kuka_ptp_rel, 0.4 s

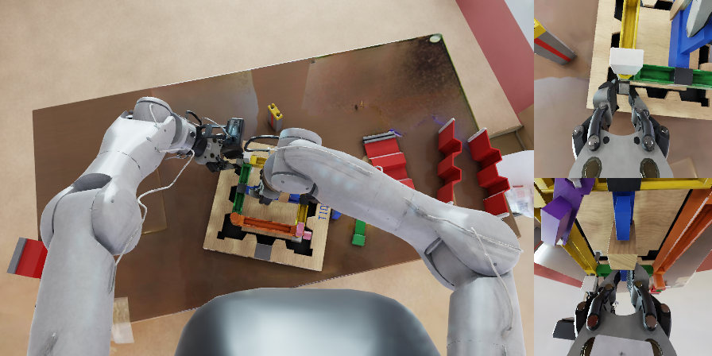R joints -12 -74 3 -80 159 16 -71, 422 38 115, 4 25 -97, -99 15 0, 10. L joints 1 -83 76 -32 19 -51 49, 505 106 64, -7 -71 -70, -100 5 5, 16. Camera 190 16 1005, 28 1 -96, 4 -100 0

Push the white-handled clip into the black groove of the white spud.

R: GRIP(0.0)
L: PTP_REL {A1 -0.17, A2 -0.13, A3 -0.09, A4 -0.17, A5 -0.37, A6 -0.02, A7 -0.67}
L: GRIP(9.6)
